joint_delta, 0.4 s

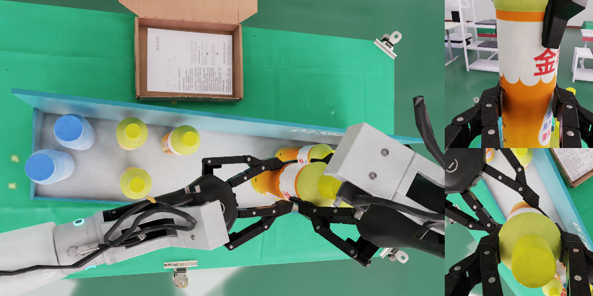R joints 160 -78 -111 62 -49 -83 79, 430 -41 471, 13 21 -97, 83 -55 0, 49. L joints -69 54 43 -54 33 72 18, 429 -49 411, 23 -97 0, -97 -23 0, 45. Camera 464 180 889, 2 -26 -96, -3 -96 26

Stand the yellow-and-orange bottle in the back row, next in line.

R498500498502500500500484 L495493499517495525504531
